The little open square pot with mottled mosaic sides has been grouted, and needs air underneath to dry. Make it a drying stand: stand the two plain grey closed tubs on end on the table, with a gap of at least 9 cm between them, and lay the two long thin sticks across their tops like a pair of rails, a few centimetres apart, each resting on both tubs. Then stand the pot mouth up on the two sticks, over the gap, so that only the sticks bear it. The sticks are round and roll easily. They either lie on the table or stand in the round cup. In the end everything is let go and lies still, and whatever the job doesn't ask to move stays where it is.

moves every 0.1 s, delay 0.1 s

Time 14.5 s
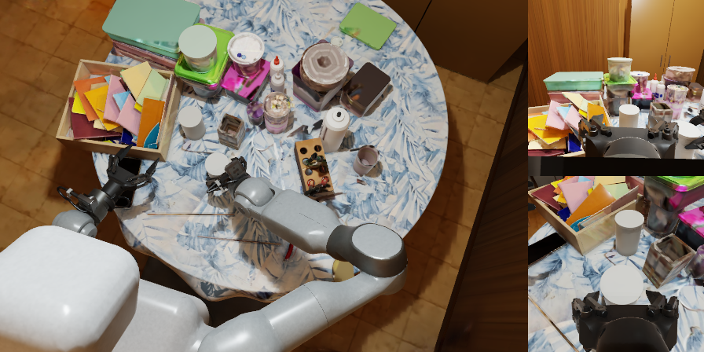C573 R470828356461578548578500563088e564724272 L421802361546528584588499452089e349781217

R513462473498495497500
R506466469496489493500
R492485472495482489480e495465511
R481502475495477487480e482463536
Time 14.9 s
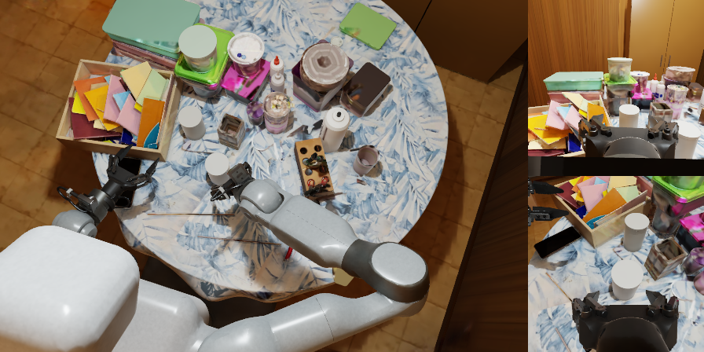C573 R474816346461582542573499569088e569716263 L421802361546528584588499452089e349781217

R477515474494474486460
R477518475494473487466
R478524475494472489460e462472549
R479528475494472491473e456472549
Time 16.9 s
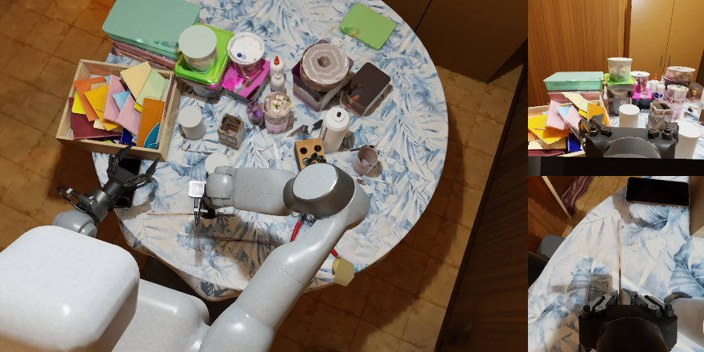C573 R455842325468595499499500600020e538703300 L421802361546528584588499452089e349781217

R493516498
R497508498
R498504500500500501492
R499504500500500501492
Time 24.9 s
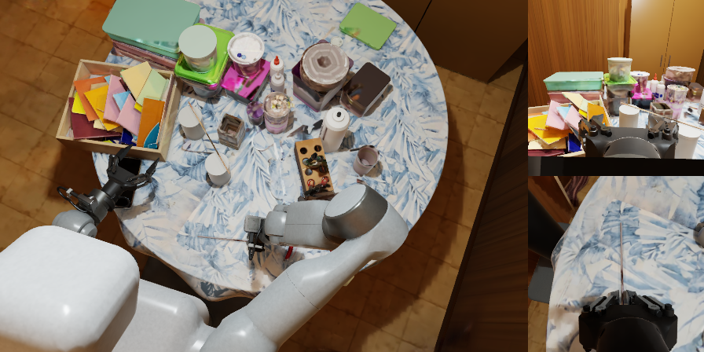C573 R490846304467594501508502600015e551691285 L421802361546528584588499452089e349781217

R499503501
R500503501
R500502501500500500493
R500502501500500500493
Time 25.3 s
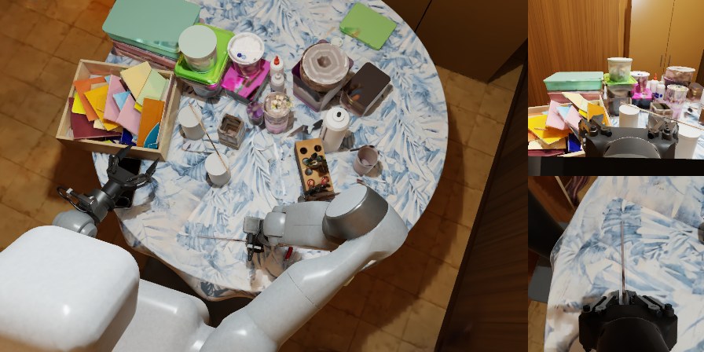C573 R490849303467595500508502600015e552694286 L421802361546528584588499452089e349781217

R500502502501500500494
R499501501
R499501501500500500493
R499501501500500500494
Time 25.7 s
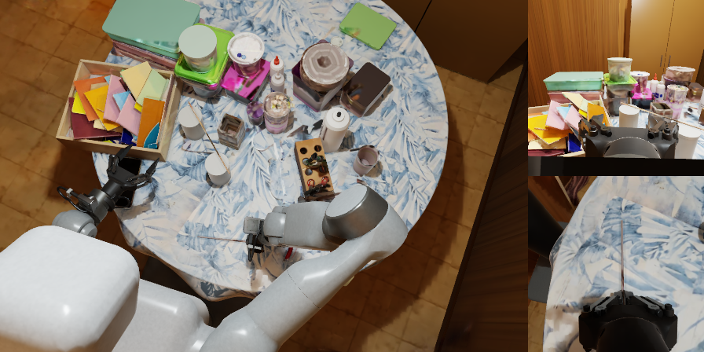C573 R490849303467594500508502600005e552695286 L421802361546528584588499452089e349781217

hold
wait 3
R500491501
R500481501
R496468507500503499497
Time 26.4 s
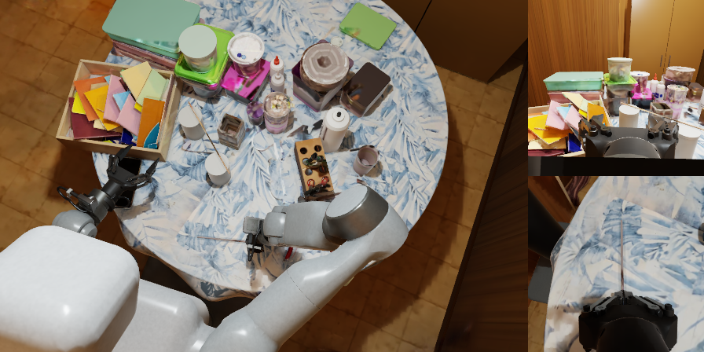C573 R489847303467594500507502600004e552693285 L421802361546528584588499452089e349781217

R492461514500506499497
R481458529501511501497e505481484
R474459540502515501497e504489488
R469461547502517501497
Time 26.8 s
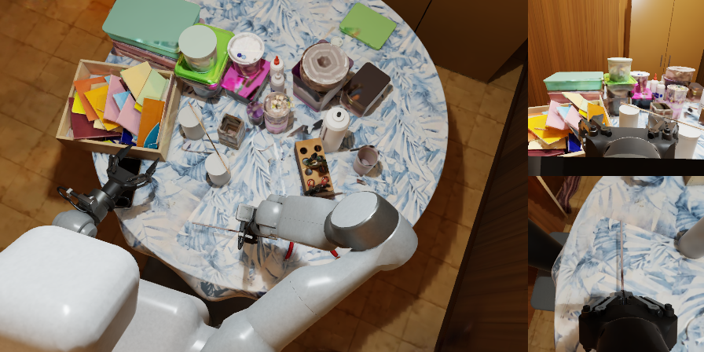C573 R485833310469595503521503598004e552685281 L421802361546528584588499452089e349781217

R468463549502518500497
R469467551502519500497
R468470552501519500497
R469477555501519500497
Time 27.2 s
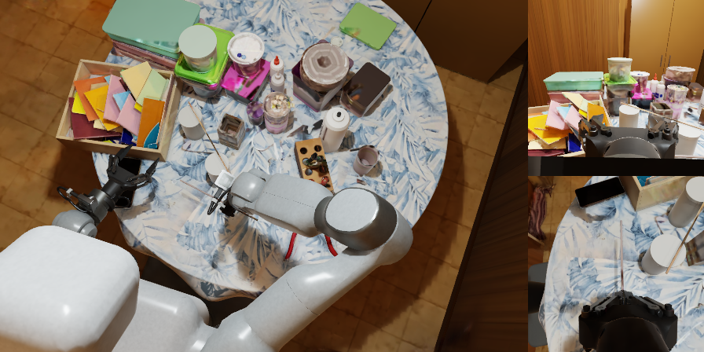C573 R474820329471595513549503587004e549682283 L421802361546528584588499452089e349781217

R469482556501519500497e463491531
R471489555500520500497e457492534
R473493557501519499497
R477500549501517499497
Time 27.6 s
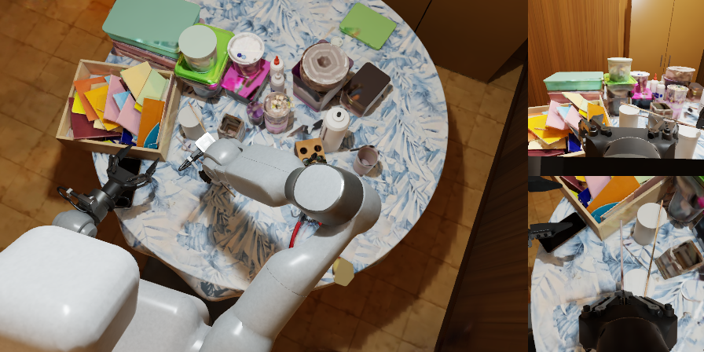C573 R463814352476595522573503568004e537681294 L421802361546528584588499452089e349781217

R480505540501514500497
R485506529500510500497
R489505522500507500497
R493503511500503500497
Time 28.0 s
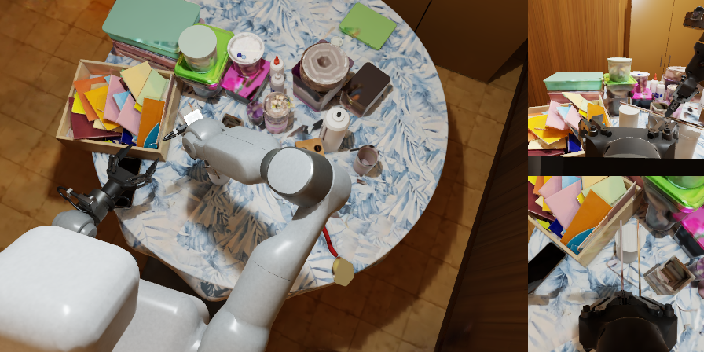C573 R457815367481595527585502552004e527685302 L421802361546528584588499452089e349781217

R496501502
R498500499
R498499500
R498499500
R498500499
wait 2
R499507499
R499515499
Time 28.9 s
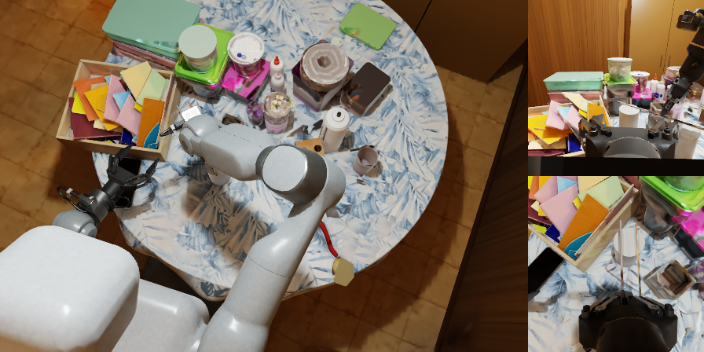C573 R456816369482595527586502551004e525687304 L421802361546528584588499452089e349781217

R500515499
R501511499
R501506501
R502505501
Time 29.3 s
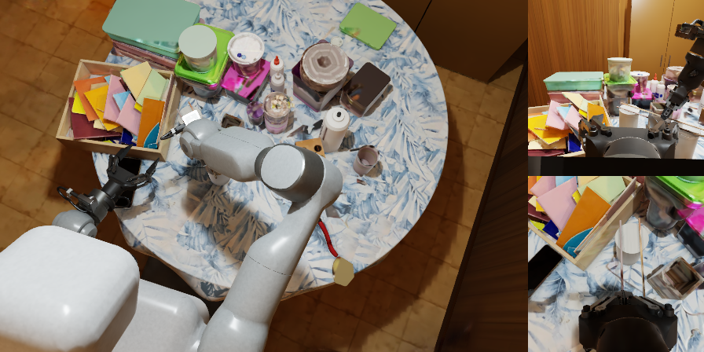C573 R455820368481595527586503551004e524690305 L421802361546528584588499452089e349781217

R502503501e504507500
R501502501e504507500
R501501501500501500514
R502501501500500500513
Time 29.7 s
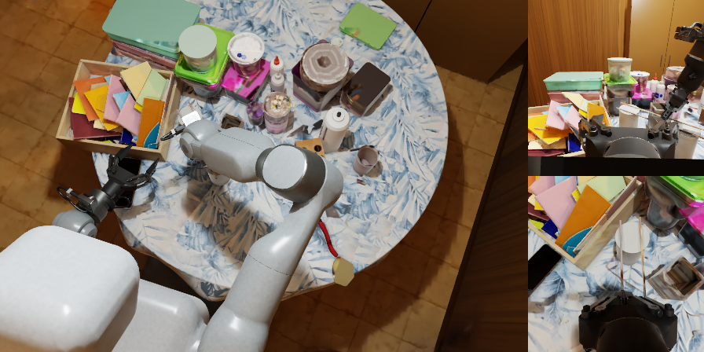C573 R455821369481595527586502551004e525691305 L421802361546528584588499452089e349781217

R502501500500500500510
R502501501
hold
hold
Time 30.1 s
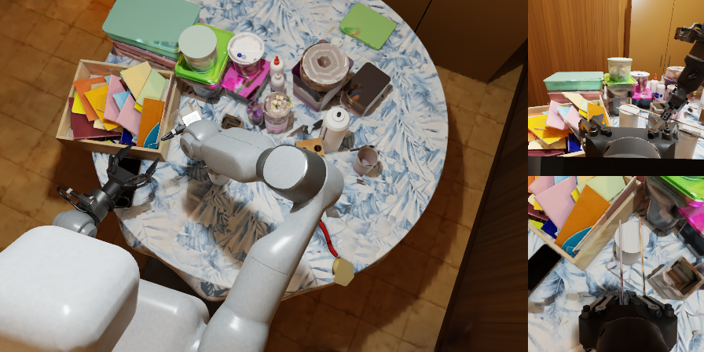C573 R455821369481595527586502551015e525691305 L421802361546528584588499452089e349781217

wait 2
R503491498
R504483496
R504470494
R504462493
R515468502500495499525
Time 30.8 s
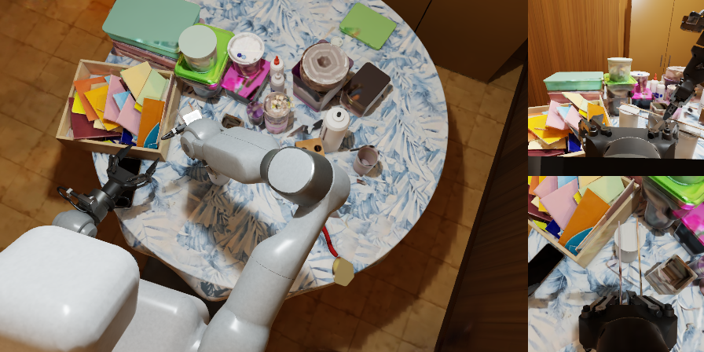C573 R457816367482595526586502551015e527688303 L421802361546528584588499452089e349781217

R526478512501490498525
R533489520502487499540
R533496521502485501540e503488492
R534502522503485503540e499490496
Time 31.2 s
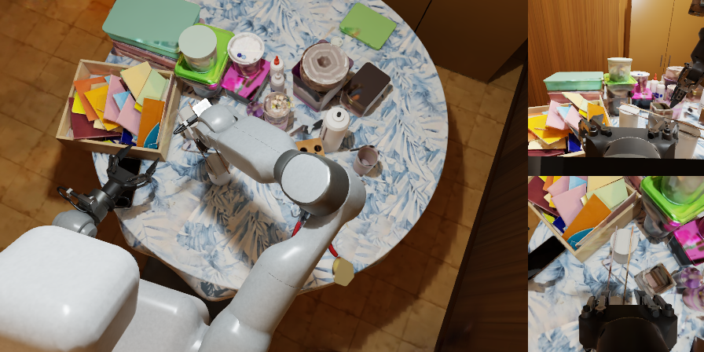C573 R465807370478595524576501565055e533682297 L421802361546528584588499452089e349781217

R535503524504483502526
R532505522503483503513
R530506522504483505500
R526507518503485505500
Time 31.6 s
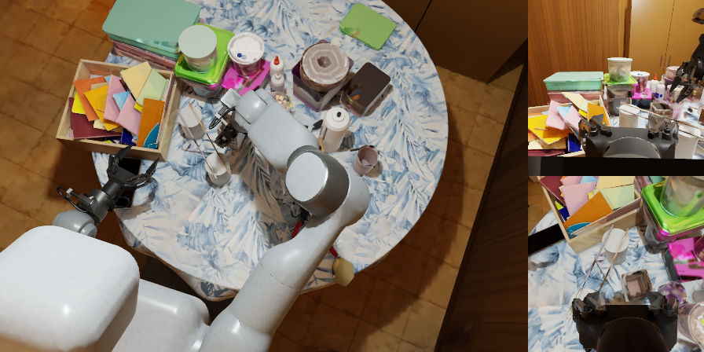C573 R477808379466592521555501583088e534683296 L421802361546528584588499452089e349781217

R524507515502487504500
R516505512502490504500
R513504509502493503500
R506502504501497501500
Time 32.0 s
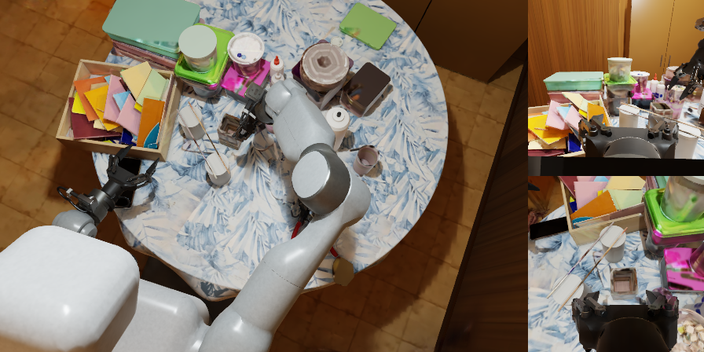C573 R484810384458589517540501592089e535688298 L421802361546528584588499452089e349781217

R502501501
Re503504499
Re503504499
R498499500
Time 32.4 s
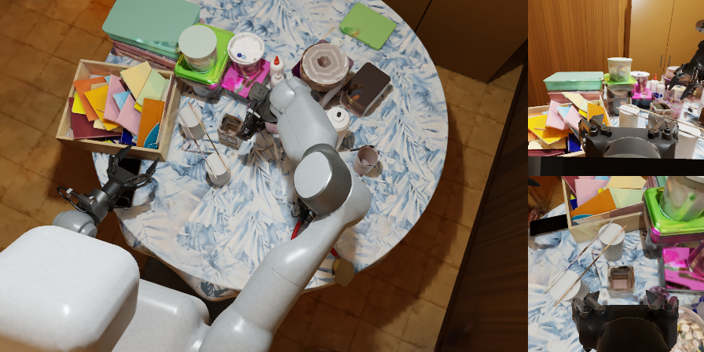C573 R486811385457589517538500593089e536690298 L421802361546528584588499452089e349781217

hold
hold
hold
hold
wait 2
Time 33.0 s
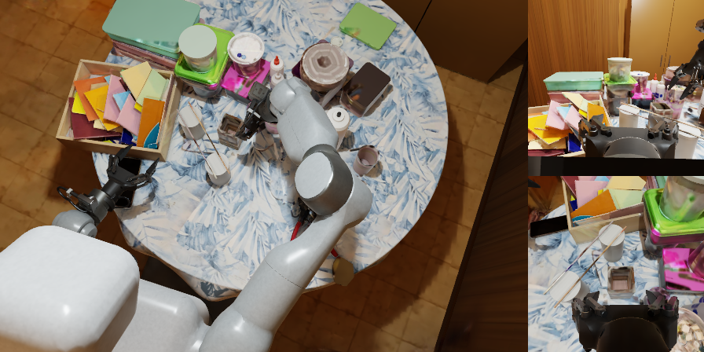C573 R486810385457588517538500593089e537691298 L421802361546528584588499452089e349781217

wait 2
R496509501
R493517503
R487527505
R483532506500499501500
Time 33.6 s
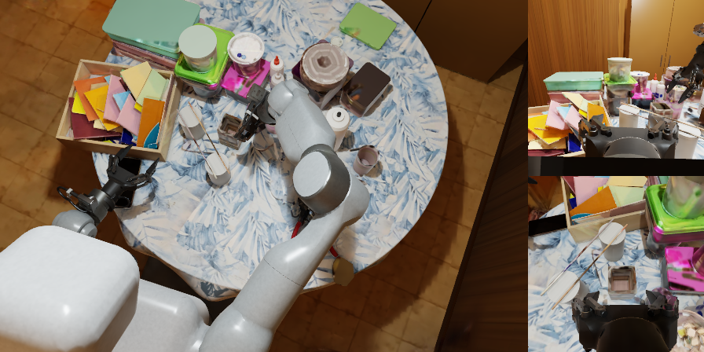C573 R485814385457589517538501593089e536693299 L421802361546528584588499452089e349781217

R482532505e493530511
R485530506e494530509
R487522506
R490518504
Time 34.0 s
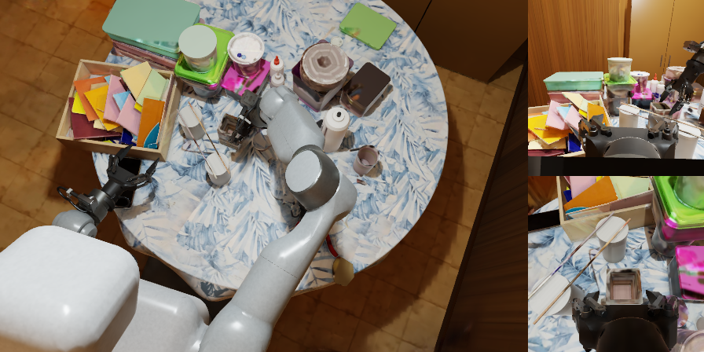C573 R479825388456588516537501593089e533703303 L421802361546528584588499452089e349781217

R494510504
R496506503
R498502503501500500460
R499500503501500500460e504507498
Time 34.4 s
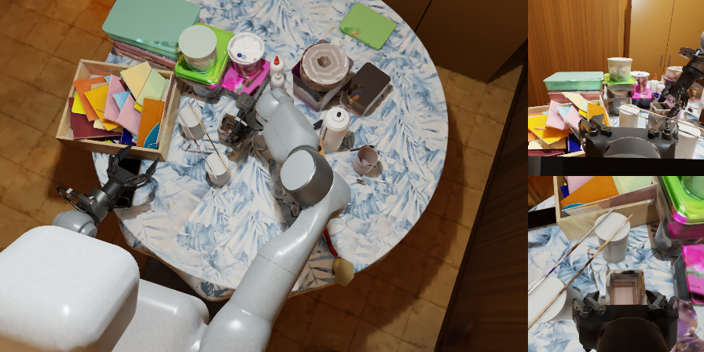C573 R476831388456588516537502593089e531707305 L421802361546528584588499452089e349781217

R499500502500500500460e505506498
R499500501500501501460
R500500501500500500460
R500500500500500500460
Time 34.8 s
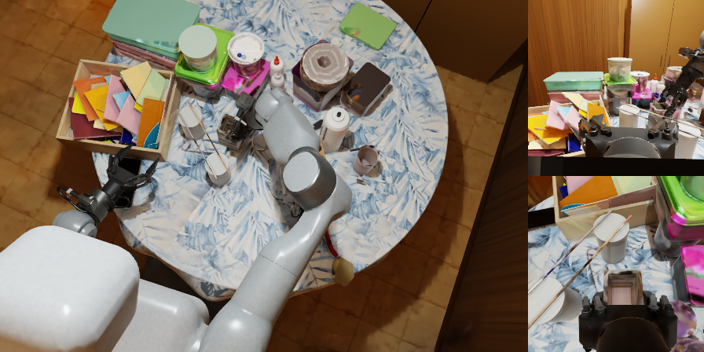C573 R476831389456588516537501593064e532709305 L421802361546528584588499452089e349781217

R500490500
R500479500
R500461503501503500490
R500448508502506500490
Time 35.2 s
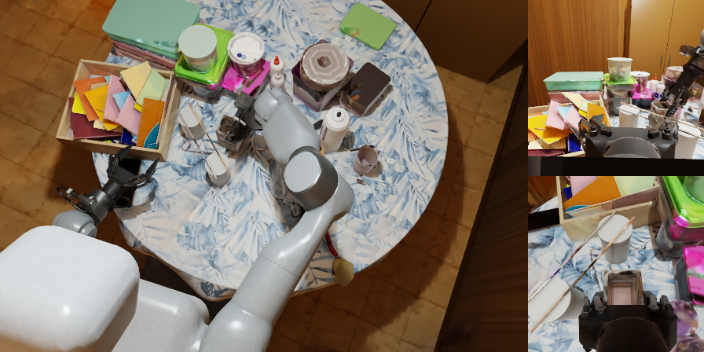C573 R476827387457589515537502593064e533706303 L421802361546528584588499452089e349781217

R496440508502514501490e520470480
R493438506502520501490e522469477
R484445499502521502490
R480452495502520501490
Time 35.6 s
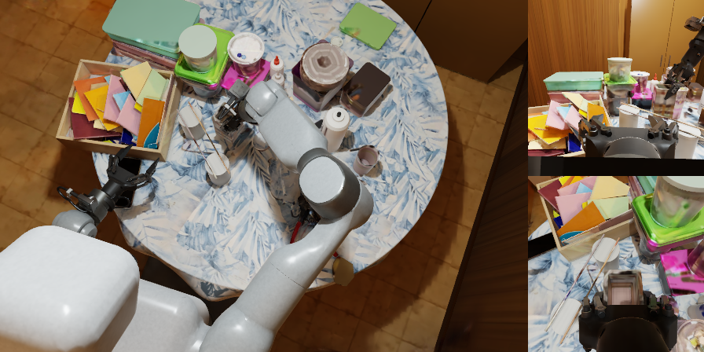C573 R475810388461589523555502584064e539696298 L421802361546528584588499452089e349781217

R474462489502517501490
R471468488502515501490e492471495
R468481484501512500490e483470501
R468491483502509498490
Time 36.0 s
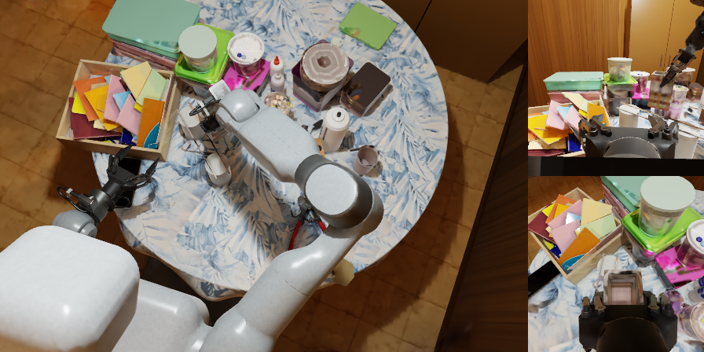C573 R466796383469589535578502562064e541687293 L421802361546528584588499452089e349781217

R471499485501505500490
R475501488501502500490e483487506
R487498497e487487504
R496496500
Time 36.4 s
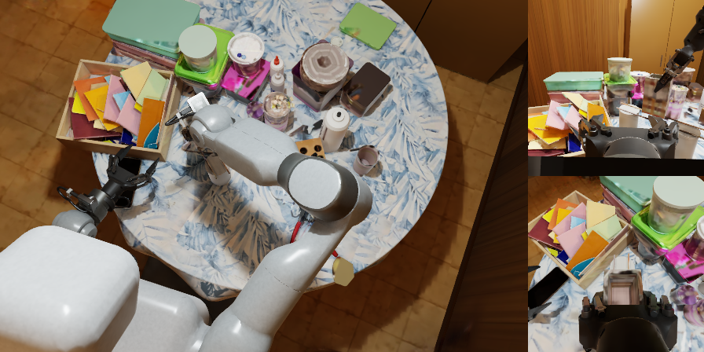C573 R456797376473589537583502556064e535682295 L421802361546528584588499452089e349781217

R500494505
R500494505
R500494505
R500495505
R499496504
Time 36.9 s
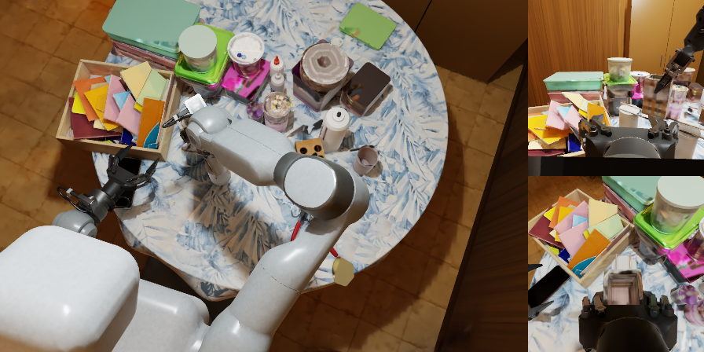C573 R456797376474589538583501556064e534681296 L421802361546528584588499452089e349781217

R499496503
R499497502
hold
hold
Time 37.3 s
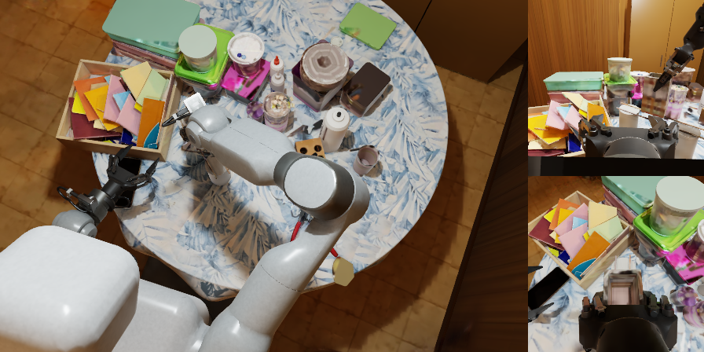C573 R456796377474588538583500556064e534681296 L421802361546528584588499452089e349781217

hold
R501508499
R502516498
R502519496
R501515496
